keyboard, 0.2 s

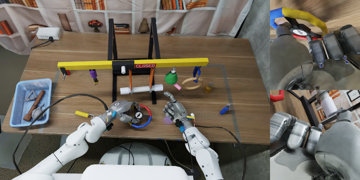R 159 880 475, -73 -31 61, 2 -90 -44, 49, tips -60 -131 238, -58 -190 236, -27 -142 137, -6 -144 132, 16 -145 128. L 17 954 393, 60 79 -8, 8 4 100, 47, tips -53 141 228, -52 201 229, -21 153 128, -1 156 123, 20 157 118. Camera 1015, 0 87 50, 100 0 0

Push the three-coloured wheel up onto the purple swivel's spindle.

R> x1 L> a10 r14 s2 k2 q1 l1 x19
